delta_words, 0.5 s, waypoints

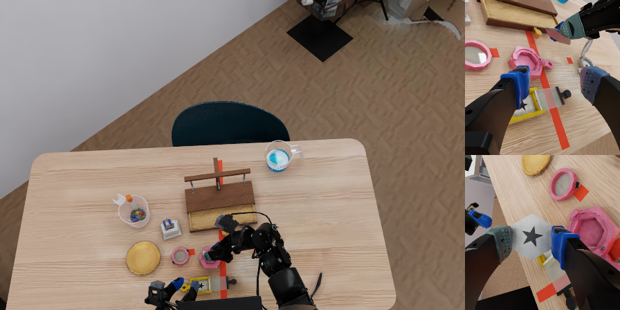R -75 1192 268, -82 55 -17, 38 74 56, 38. L -136 1175 182, 48 30 83, 80 -54 -26, 49. Camera 1299, -1 90 44, 100 1 0

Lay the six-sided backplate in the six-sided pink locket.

R left 4 down 20 away 3 tipaway 19 ccw 12 tipright 4 close 5 L left 1 down 1 near 1 tipaway 0 open 1
